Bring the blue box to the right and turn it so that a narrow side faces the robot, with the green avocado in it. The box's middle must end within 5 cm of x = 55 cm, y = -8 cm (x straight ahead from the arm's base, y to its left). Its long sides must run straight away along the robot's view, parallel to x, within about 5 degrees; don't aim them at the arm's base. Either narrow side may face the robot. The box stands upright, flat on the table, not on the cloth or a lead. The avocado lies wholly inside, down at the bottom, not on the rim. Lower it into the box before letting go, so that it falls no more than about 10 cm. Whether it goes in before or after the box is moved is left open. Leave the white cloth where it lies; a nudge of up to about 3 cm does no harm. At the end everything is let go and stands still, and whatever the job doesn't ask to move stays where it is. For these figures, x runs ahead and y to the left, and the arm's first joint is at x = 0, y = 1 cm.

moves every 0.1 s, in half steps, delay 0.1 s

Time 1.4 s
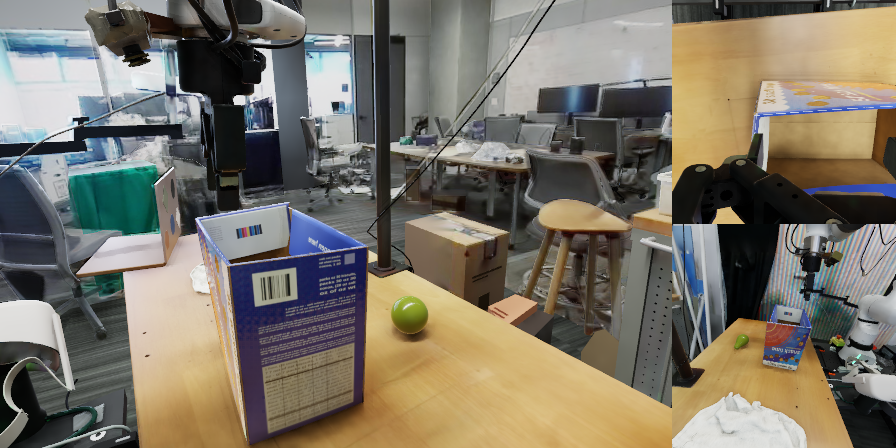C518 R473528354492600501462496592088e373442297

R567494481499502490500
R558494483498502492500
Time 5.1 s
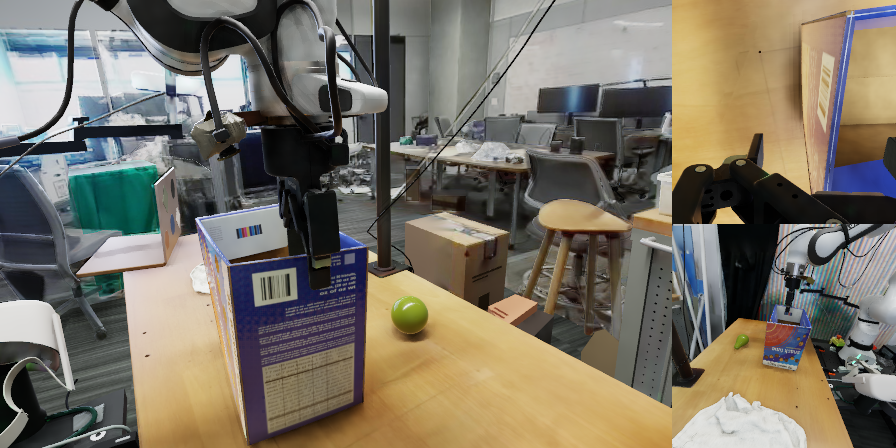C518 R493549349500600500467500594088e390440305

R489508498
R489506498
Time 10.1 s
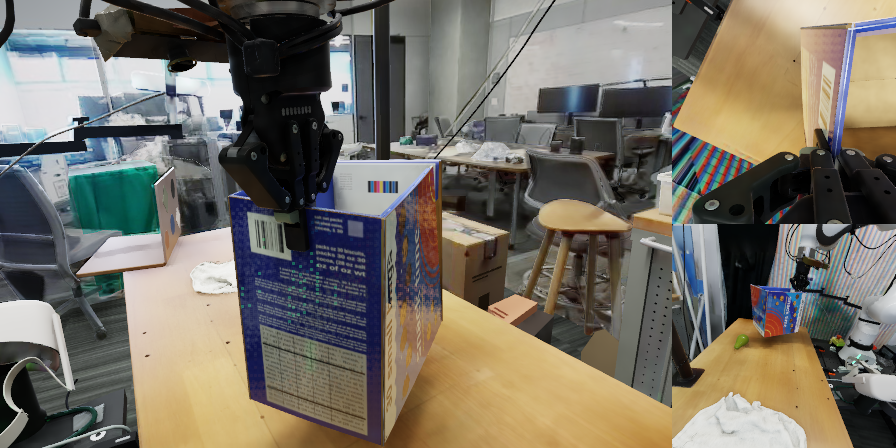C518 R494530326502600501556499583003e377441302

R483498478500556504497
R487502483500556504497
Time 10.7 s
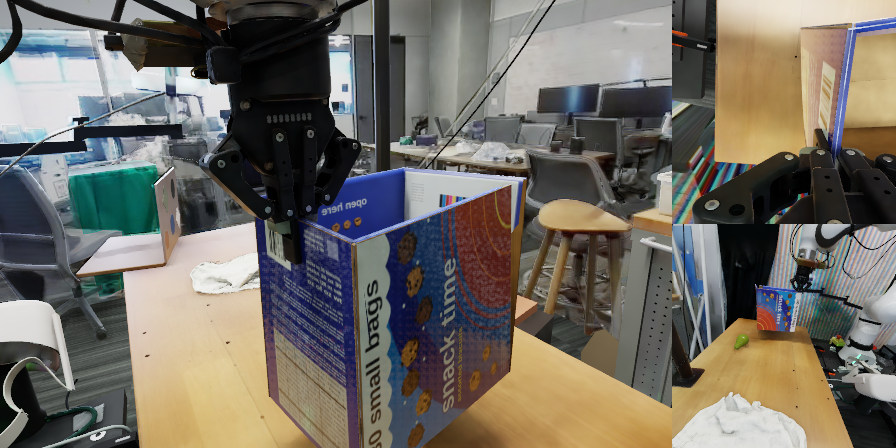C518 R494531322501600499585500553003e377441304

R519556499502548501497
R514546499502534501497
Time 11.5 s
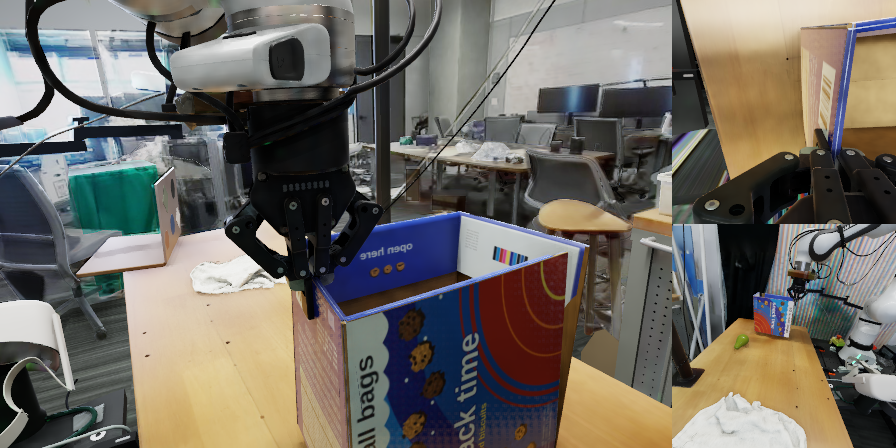C518 R496544322500600498595501531003e383440306

R501522498
R500520500
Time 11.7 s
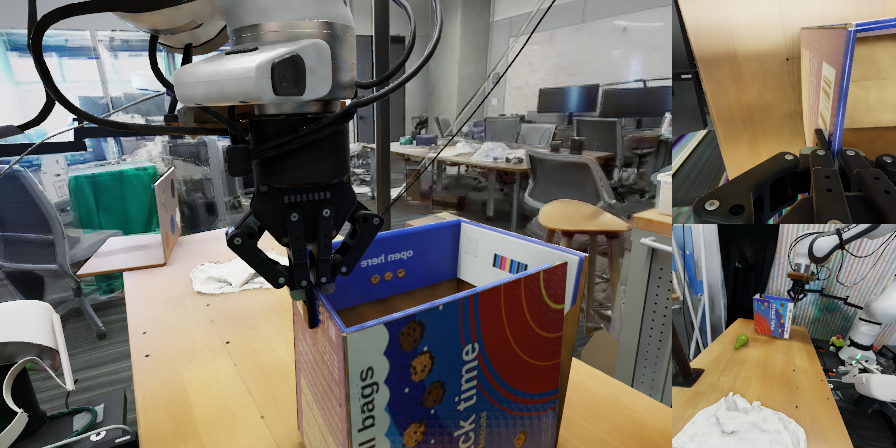C518 R496546322500600498595501531003e384440306

R498516499
R498514499
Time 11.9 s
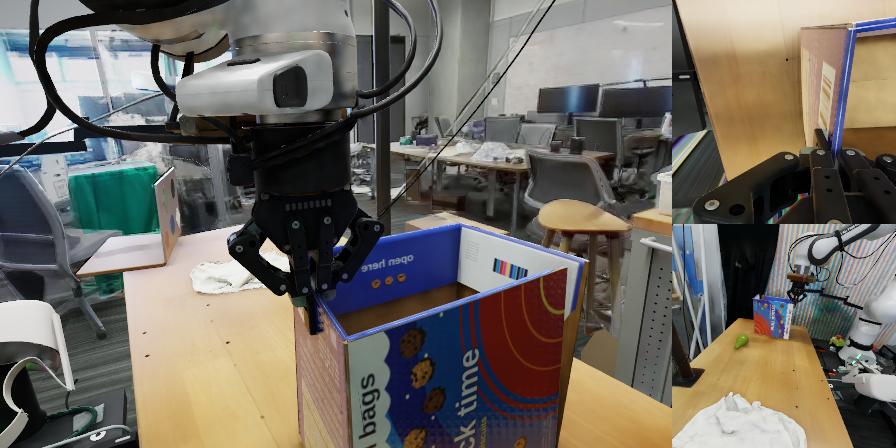C518 R496548322500600498595501531003e385440306

R498512499
R500508500
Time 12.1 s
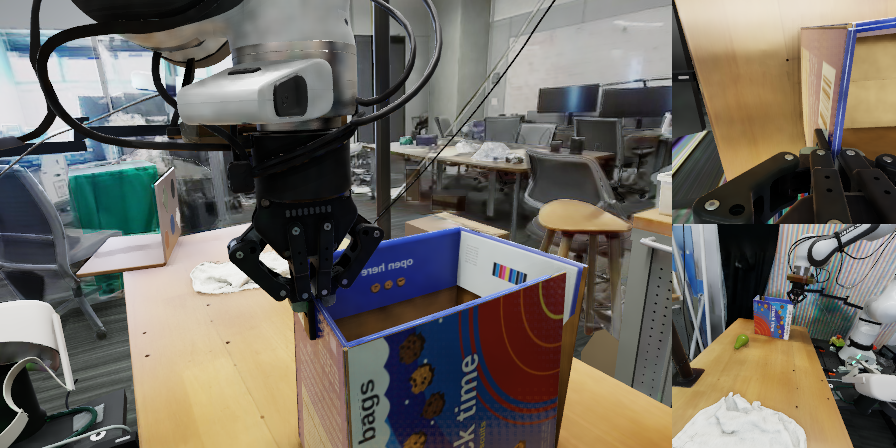C518 R496549322500600498595501531003e385440306

R500506500
hold
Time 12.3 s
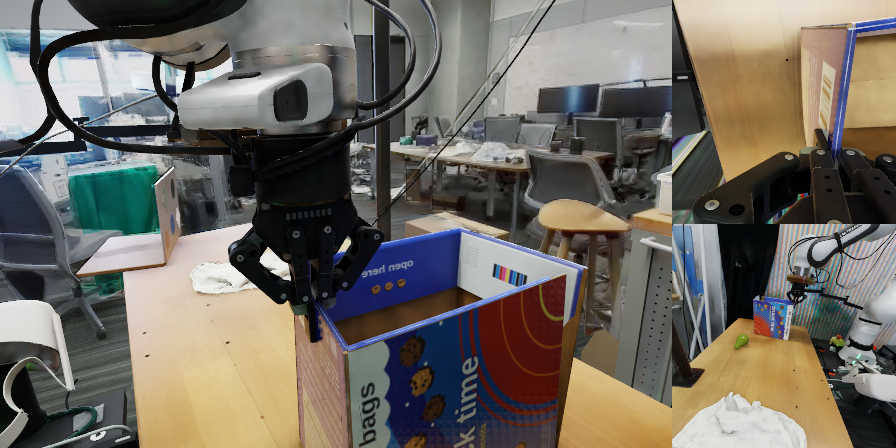C518 R496549322500600498595501531003e386440306

hold
hold
hold
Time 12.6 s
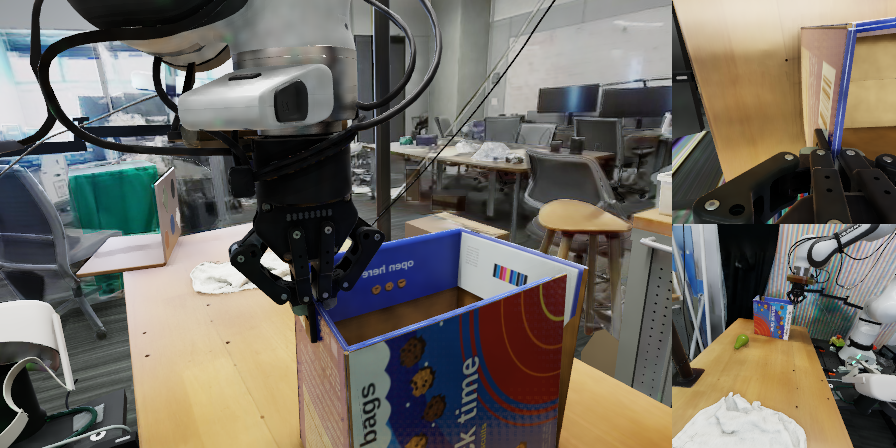C518 R496549322500600499595500531003e386440306

hold
hold
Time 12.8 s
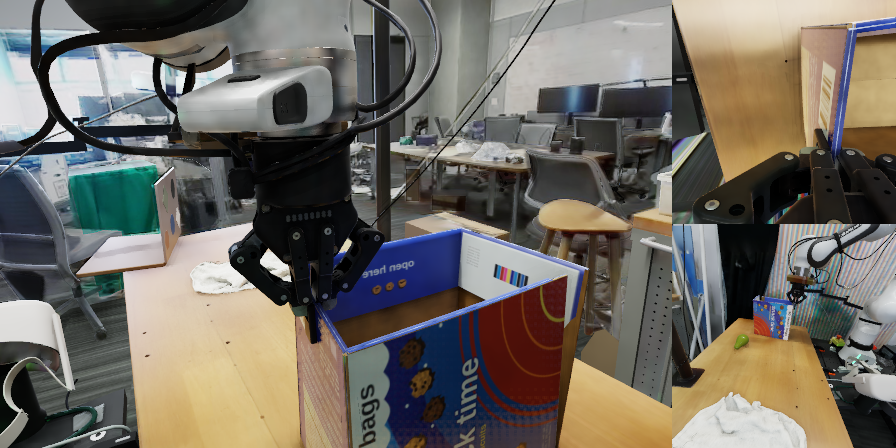C518 R496549322500600499595500530003e386440306

hold
hold
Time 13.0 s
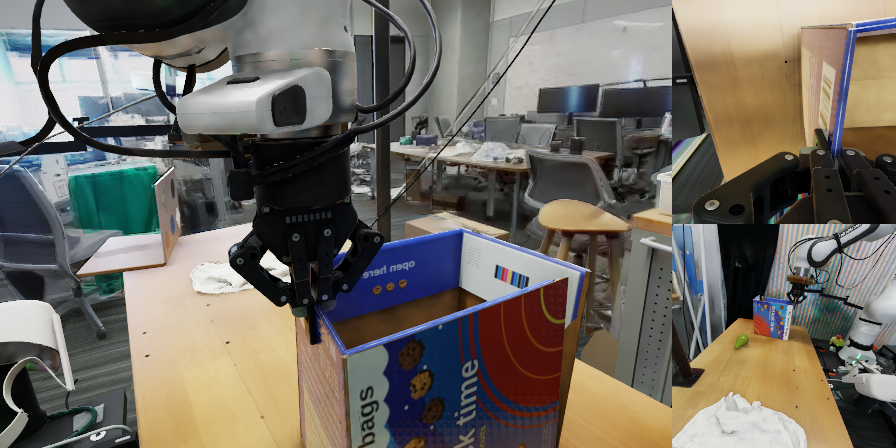C518 R496550322500600499595500530003e386440306

hold
R498498499500498500540
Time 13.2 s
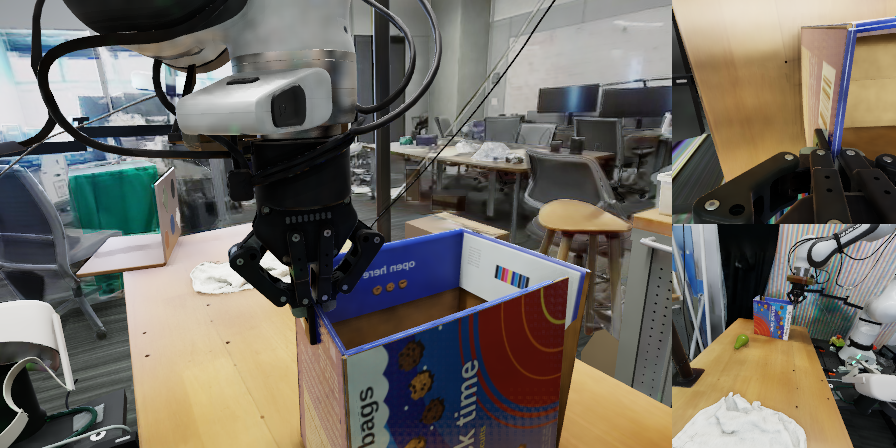C518 R496550322500600499595500530003e386440306

R498498499500498500540
R498498499500498500540
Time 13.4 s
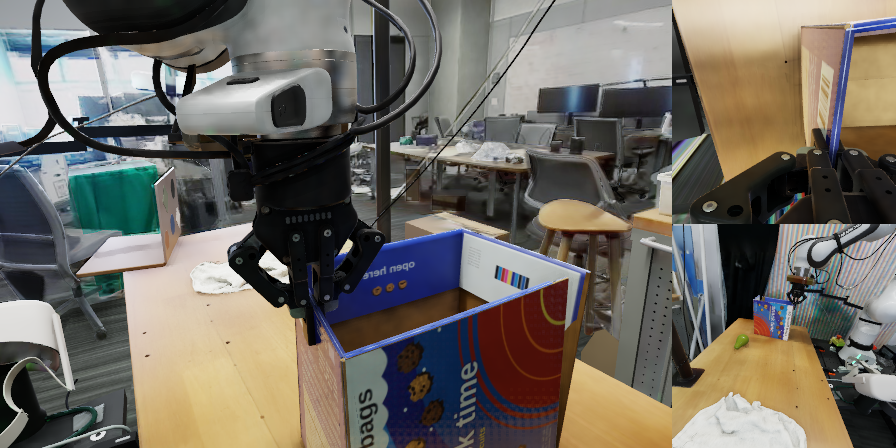C518 R496550322500600499595500530011e386440306

R498498499500498500540
R498498499500500500540
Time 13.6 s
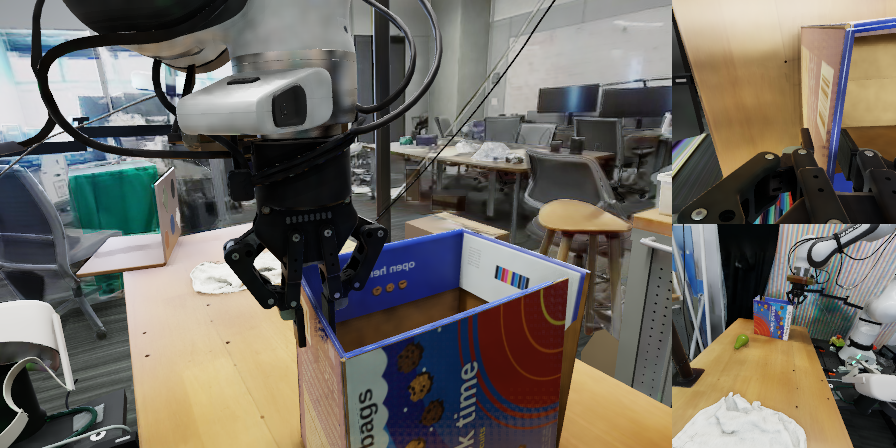C518 R496550322500600499595500530028e386440306

R498498499500500500540
R498464499500500500540
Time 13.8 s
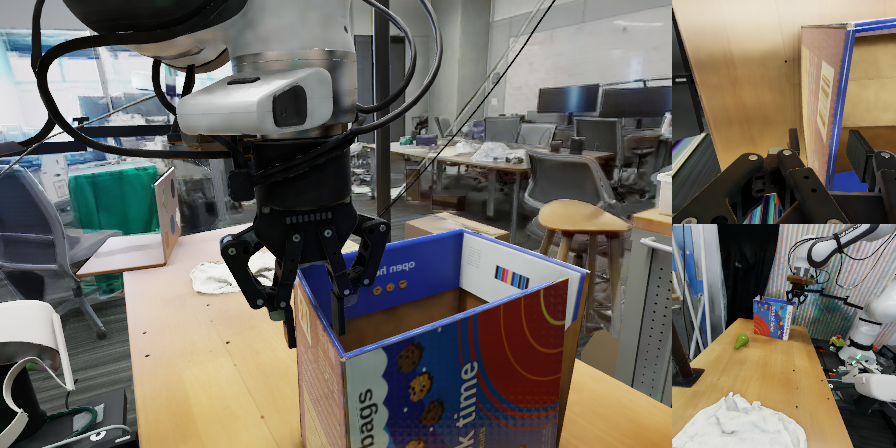C518 R496550322500600499595500531046e386440306

R498430499500500500538
R499410506502500501530
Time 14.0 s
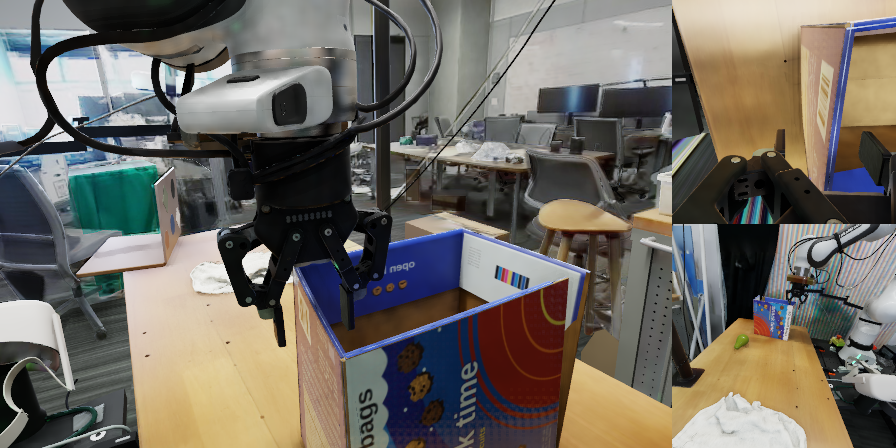C518 R497548322501600500595499531067e384440306

R497402512501500503521
R504424541501500503513
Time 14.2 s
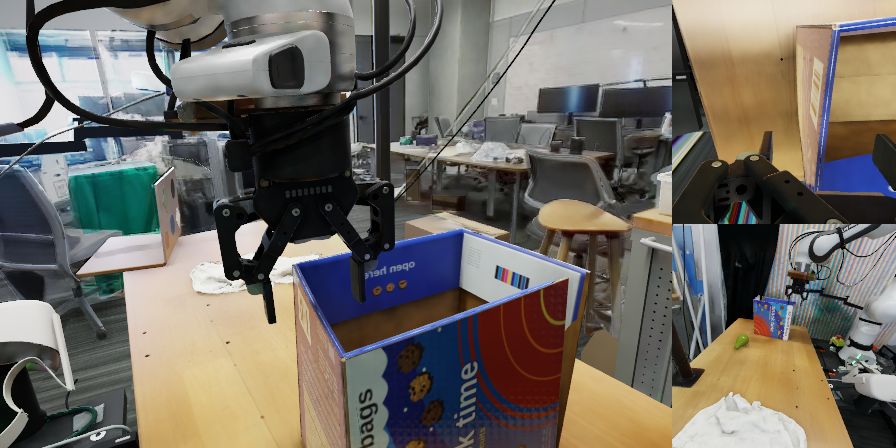C518 R497543322502600500595498531080e383441306

R510450566
R510474566499502506500
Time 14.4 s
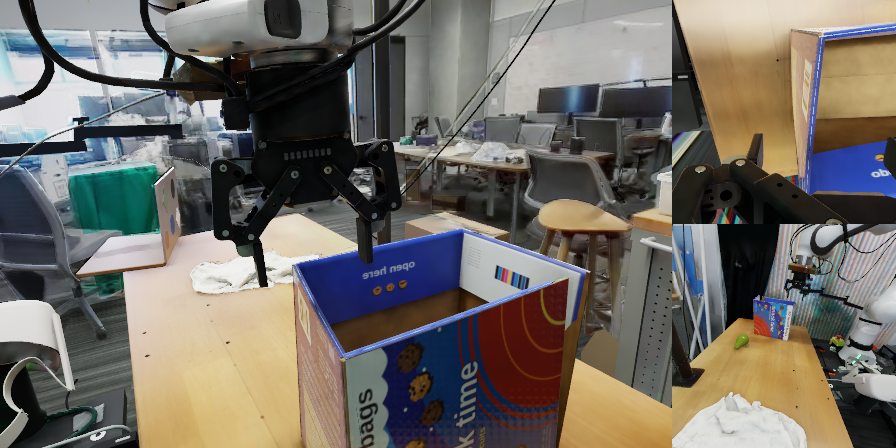C518 R498536326504600501595496532088e381441306

R513486577498504508500
R519492583499506509500
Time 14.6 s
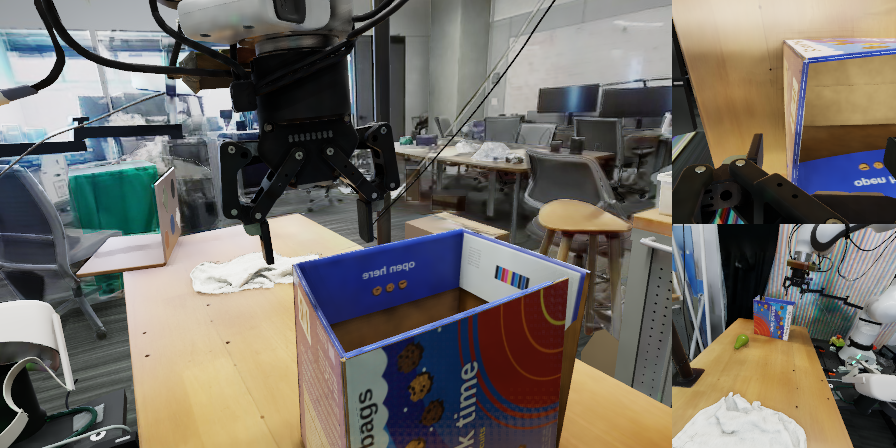C518 R499535330504600501594496533088e381441307

R524492593499508509500
R529498598498508511500
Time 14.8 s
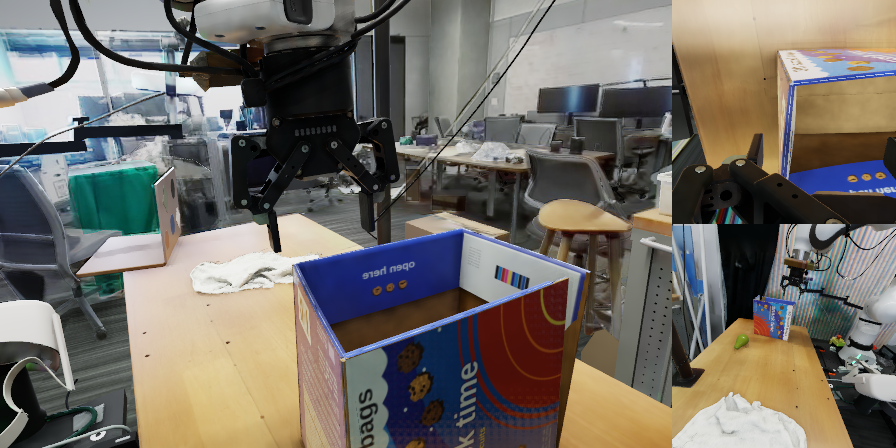C518 R500534335504600501594496533088e383441307

R532502600498508511500
R535506599498508511500
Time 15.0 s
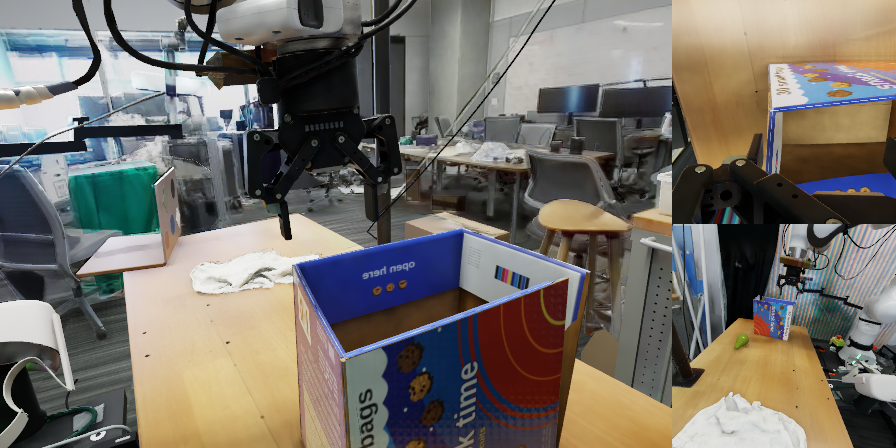C518 R502534344504600501594496533088e387440309

R539516597497508510500
R540526595498508508500
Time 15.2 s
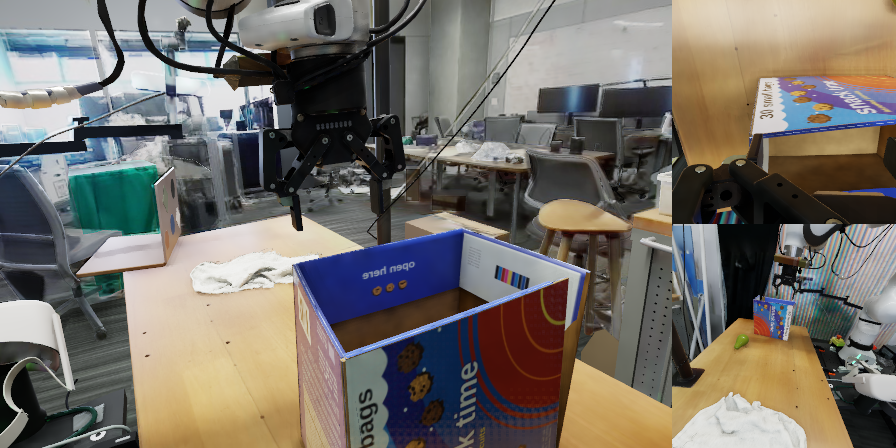C518 R503534349504600501594496533088e390441310

R542532591498508508500
R547542586496508507500
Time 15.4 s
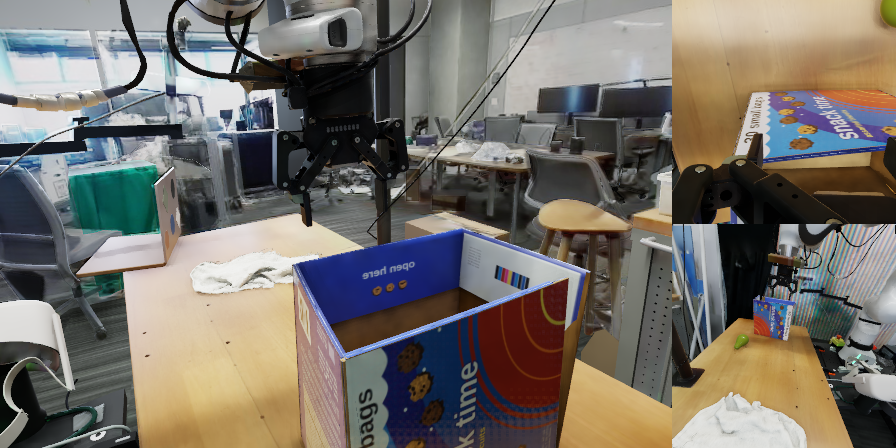C518 R505536356502600502594497533088e395441311

R555550581495508504500
R560558576495508501500
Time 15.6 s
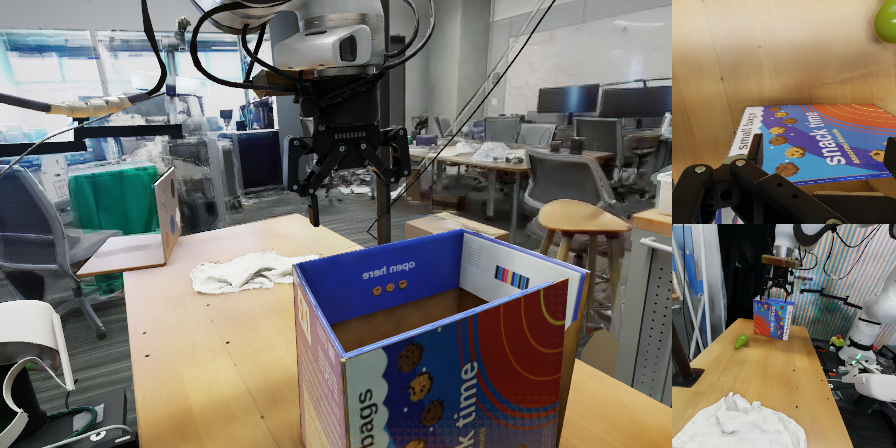C518 R507538362501600502595499532088e400442313

R561564575495508501500
R560568572495506501500
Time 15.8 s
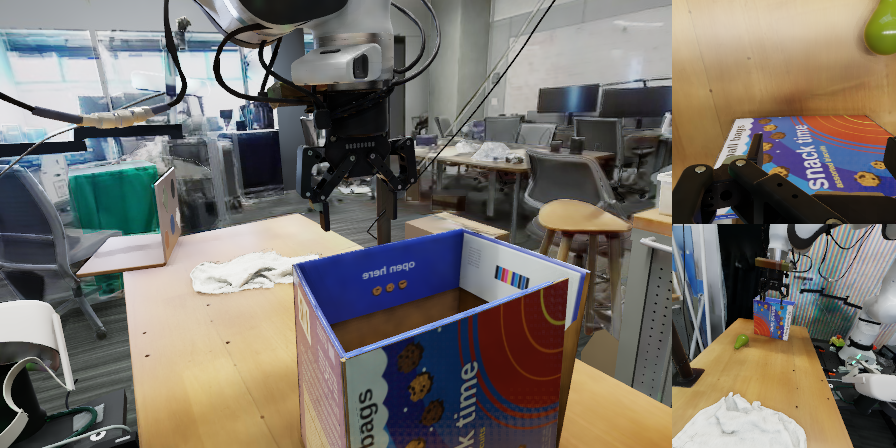C518 R511543369500600503595499532088e408443315

R560568572495506501500
R561570570493506500500
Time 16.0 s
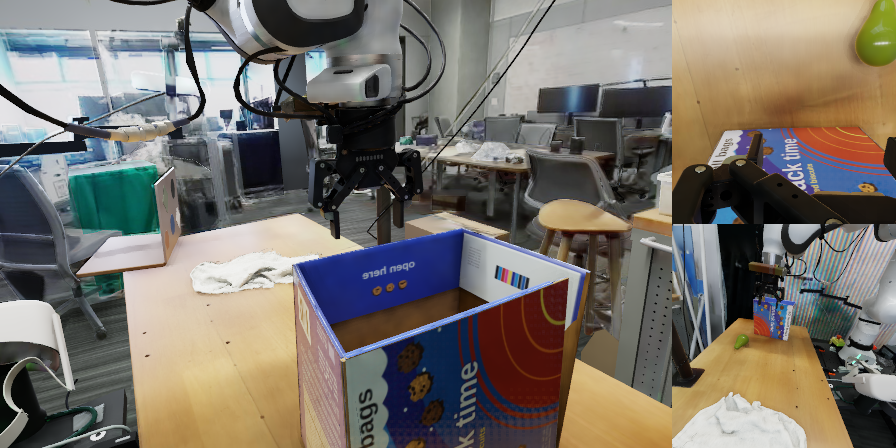C518 R514548374500600503595499532088e413445317

R562570573494508499500
R562572573494508499500
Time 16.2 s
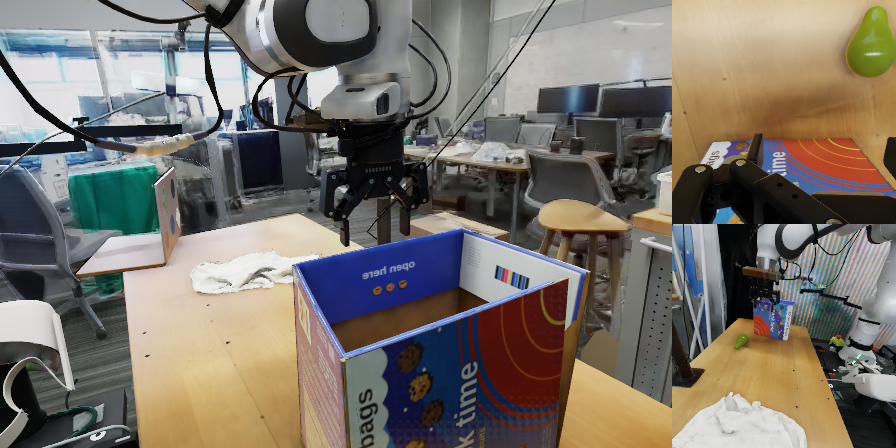C518 R517552378500600502595500531088e419448319

R559572574494506499500
R558570571494506499500
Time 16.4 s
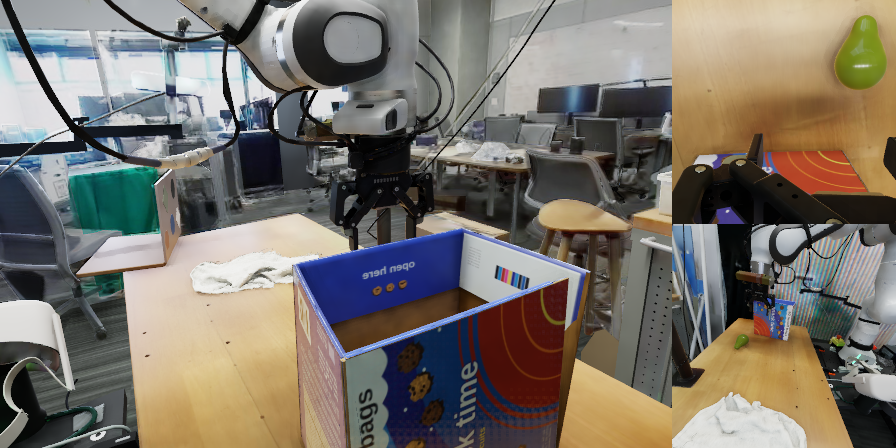C518 R519556382500600502595500531088e423450320

R555566564494506499500
R549556554494506499500
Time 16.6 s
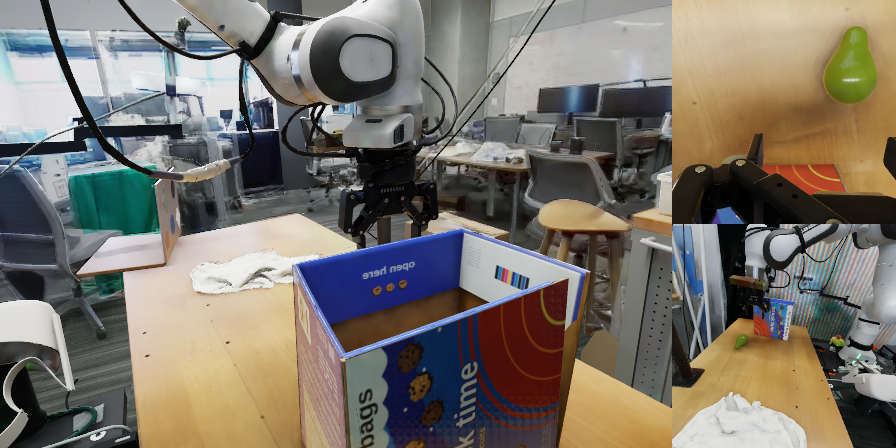C518 R522560387499600502595500531088e428453323

R544548544494506499500
R539542537494506499500
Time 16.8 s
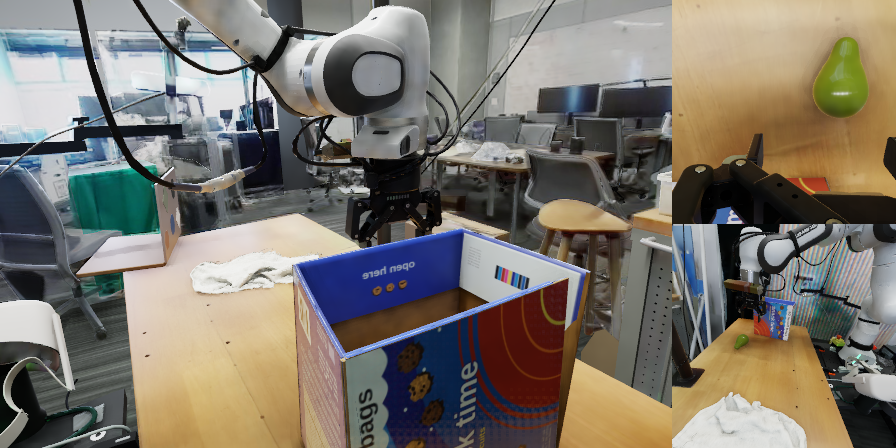C518 R524564391499600503595500531088e432456325

R536536530494506499500
R532532525492506498500
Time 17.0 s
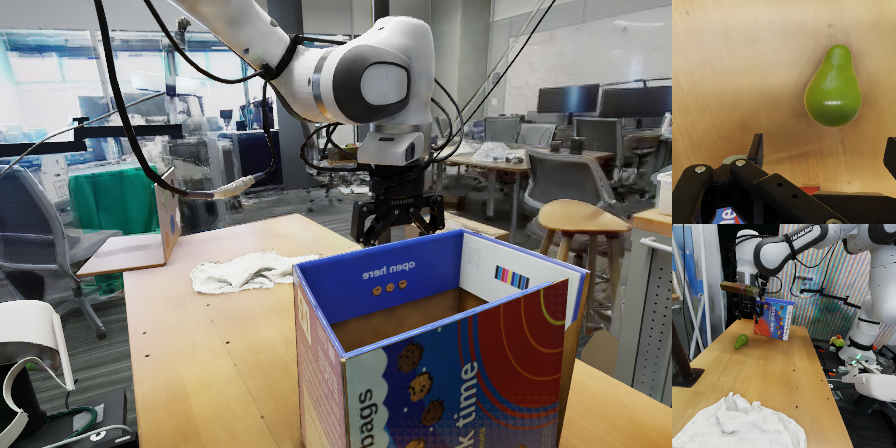C518 R526566394499600503595500531088e435458326

R527530521492506498500
R524528519492506498500
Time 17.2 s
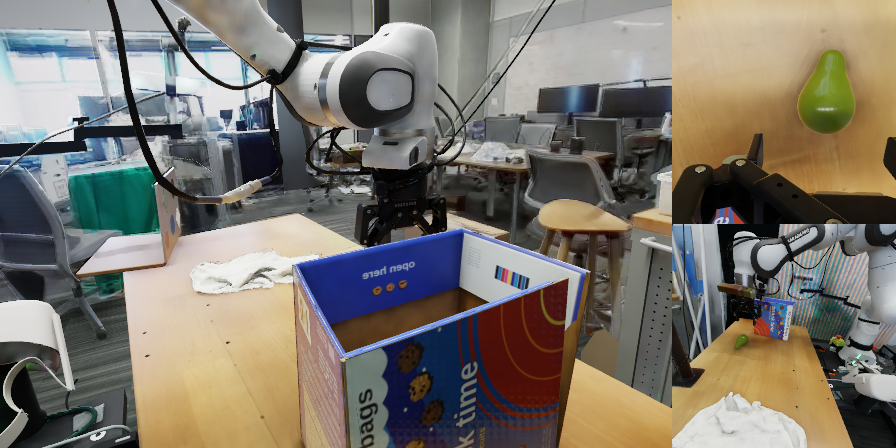C518 R527567395499600504595500531088e436460327

R523528516492506498500
R522526513490506497500
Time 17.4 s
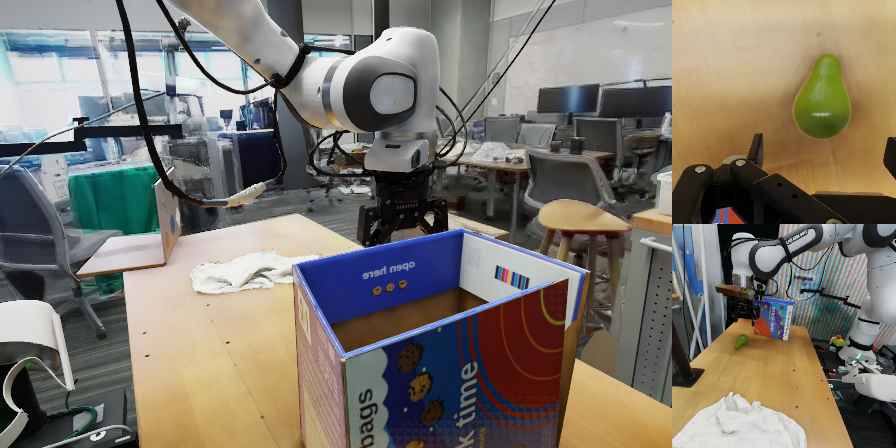C518 R528568396499600504595500531088e437461328

R522526513490506497500
R517524510490506497500
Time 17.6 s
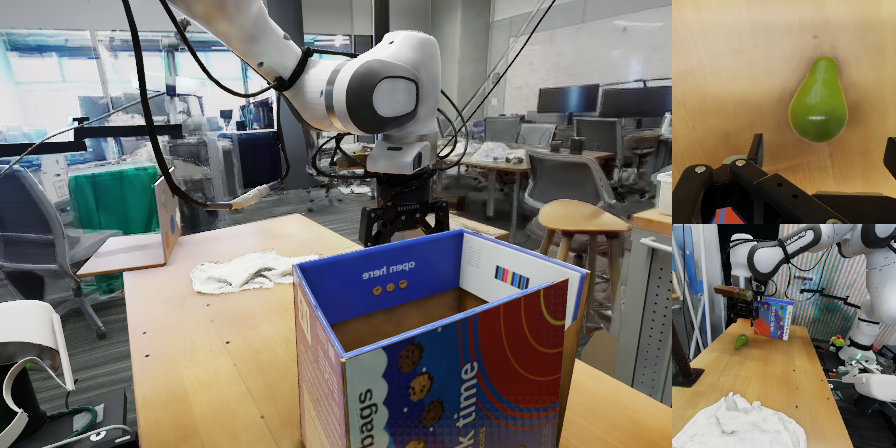C518 R529569397499600504595500531088e438462328

R515520506492506498500
R512518503492506498500
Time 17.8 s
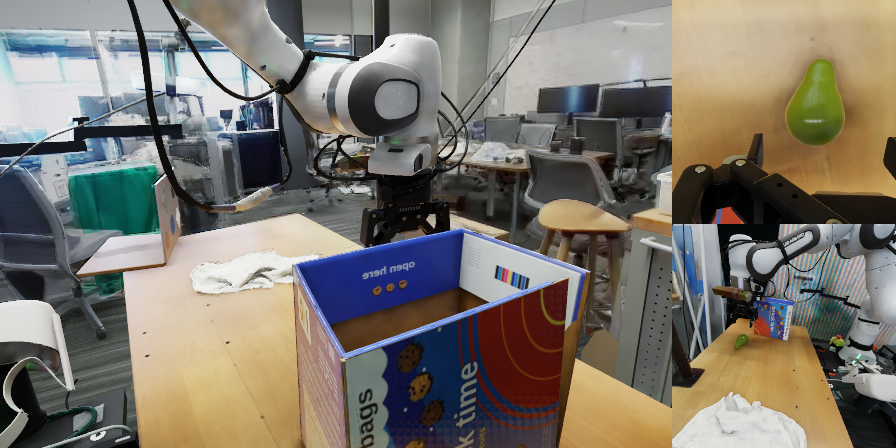C518 R529570398499600504595500531088e439463329

R512514500492506498500
R512514500492506498500
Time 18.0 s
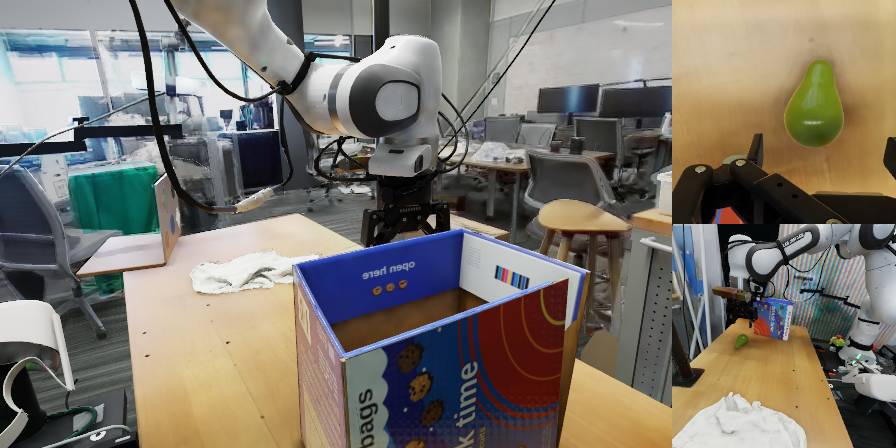C518 R529570398499600504595500531088e439463329

R510514499492506498500
R507514500492506498500
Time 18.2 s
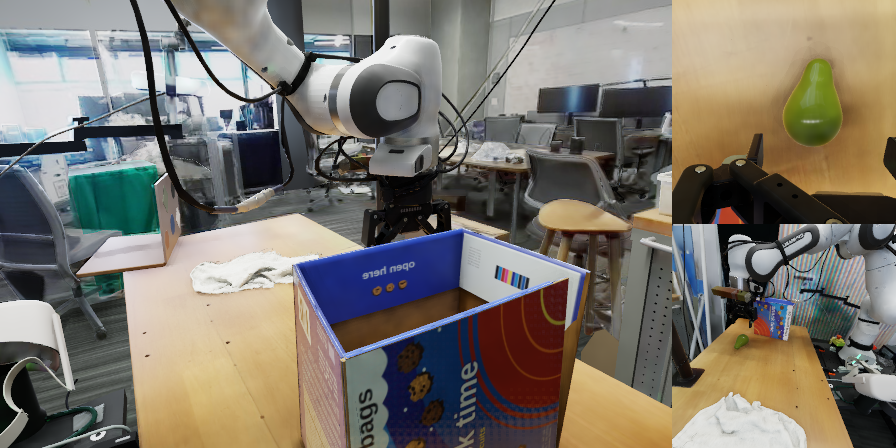C518 R530571398500600502595499530088e440463330

R504510500494504499500
R503504499
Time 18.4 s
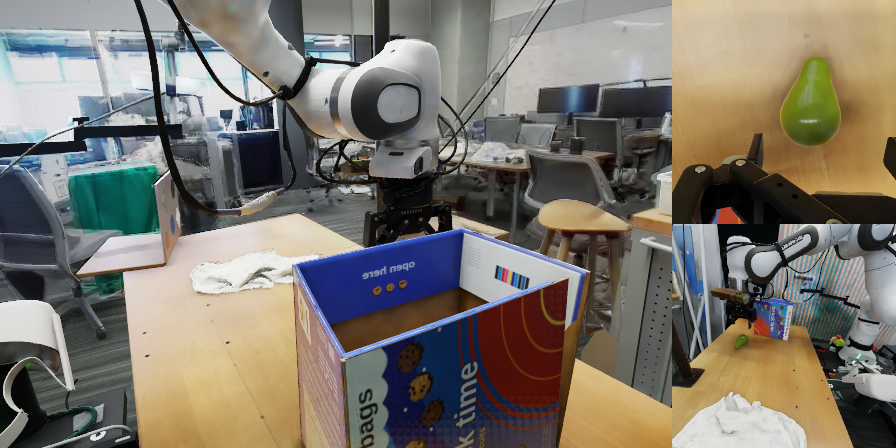C518 R531572399501600501596499528088e440464331

hold
R499496495
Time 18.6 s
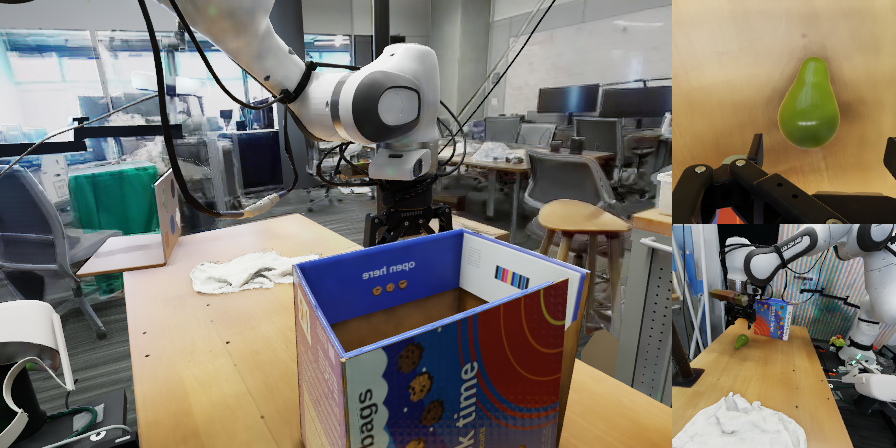C518 R531572399501600500596499528088e440465331

R496496495
R495496497
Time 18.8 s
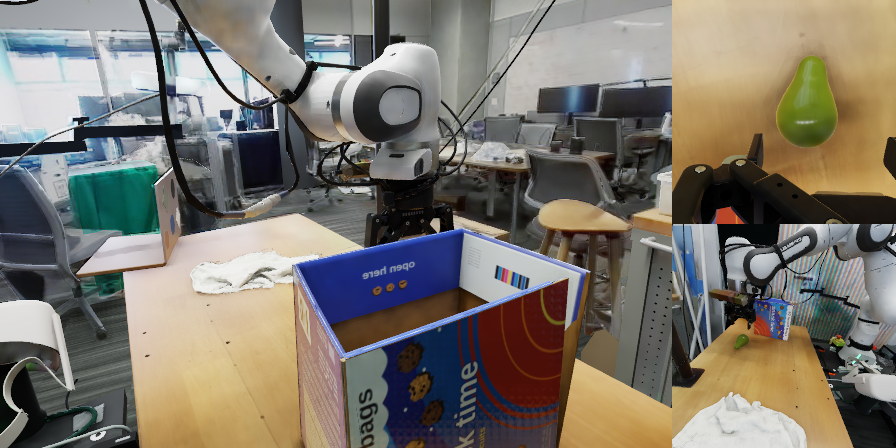C518 R532572399501600500596499528088e440465331

R495498497
R495498497
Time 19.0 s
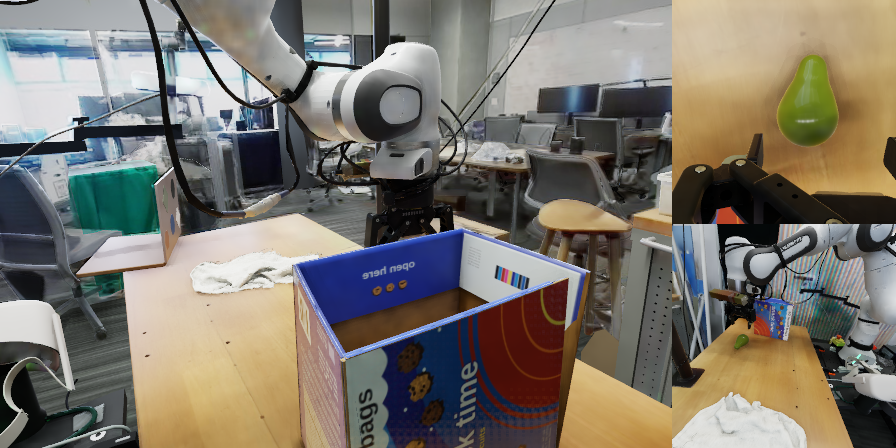C518 R531572399501600500596499528088e440465331

R497498498
R497498498
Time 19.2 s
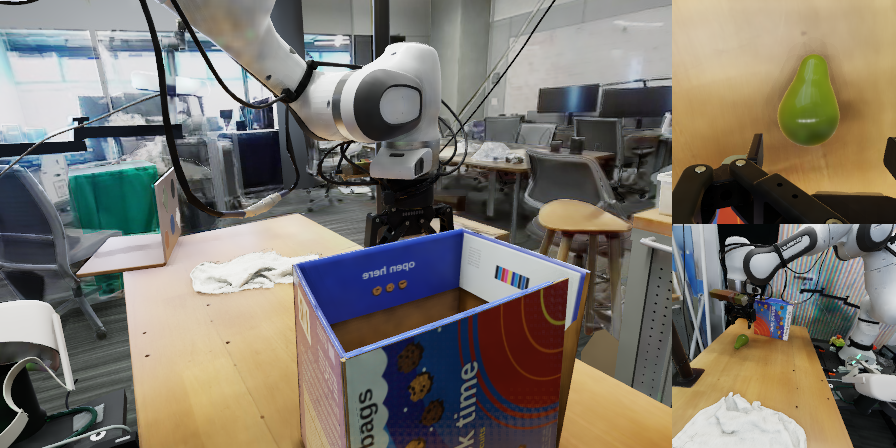C518 R531572398500600500596500528088e440465331

R497498498
R498524496
R499548495
R500572493
R503584495
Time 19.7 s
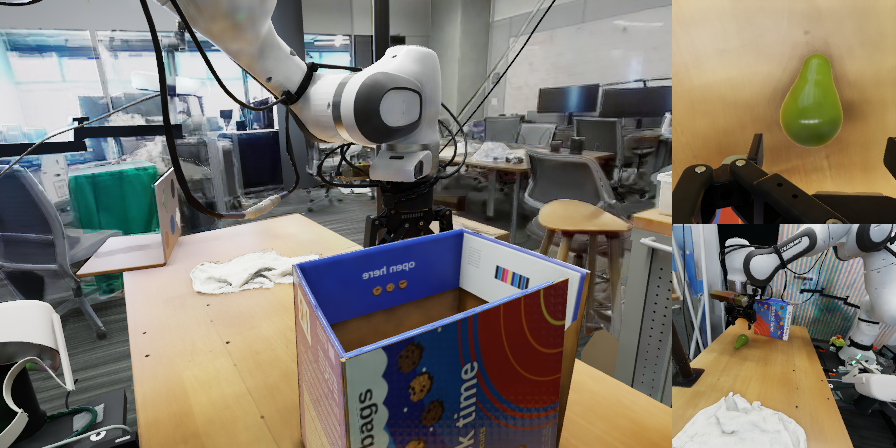C518 R530575398499600499596501528088e441466331

R508584498
R509570501
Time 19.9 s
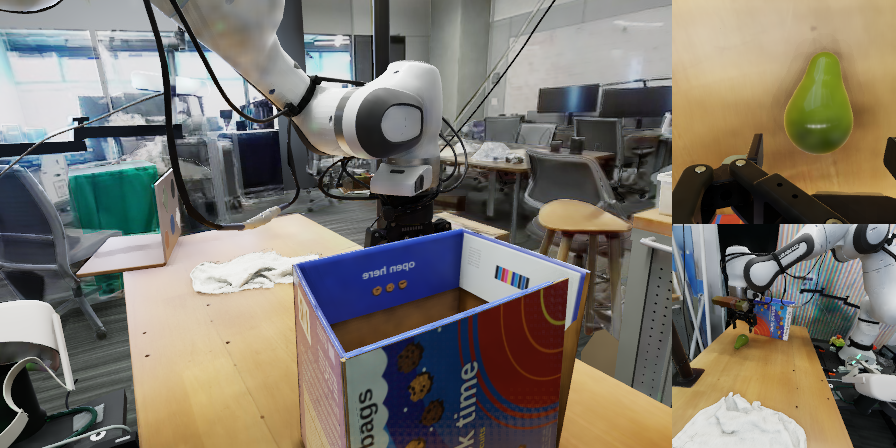C518 R530581397498600498596502528088e443468332

R510556503
R509544505
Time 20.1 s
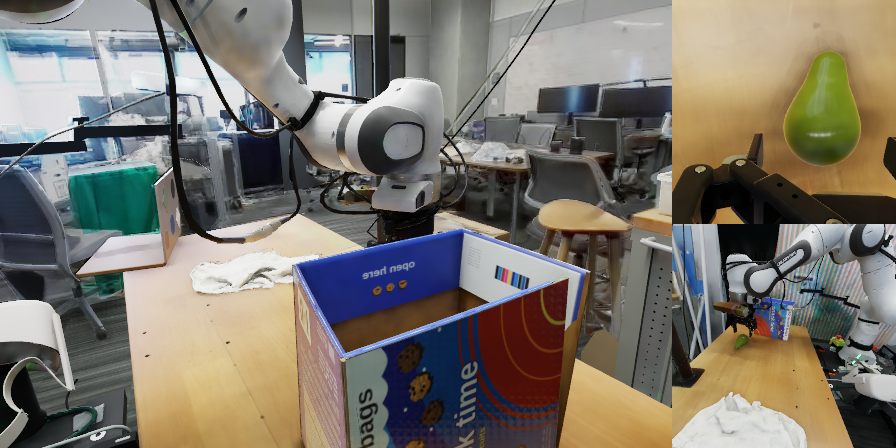C518 R530585397498600498596502528088e444469332

R506536506
R506532506
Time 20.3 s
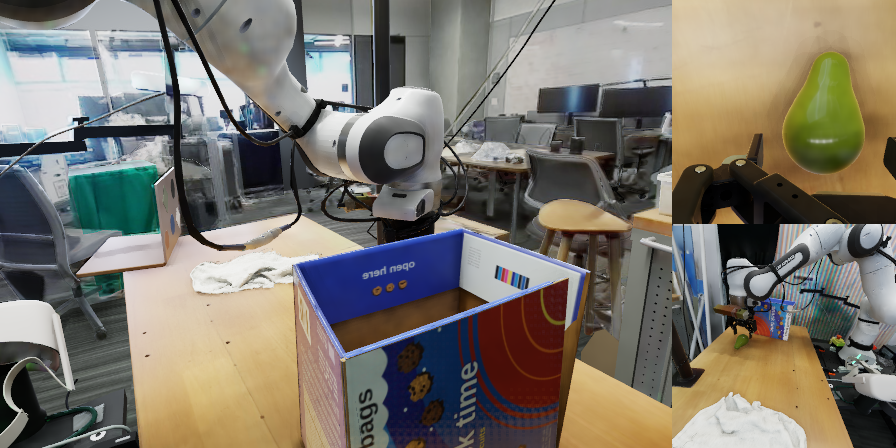C518 R531587397498600498596502528088e445470333

R506530506
R507530504
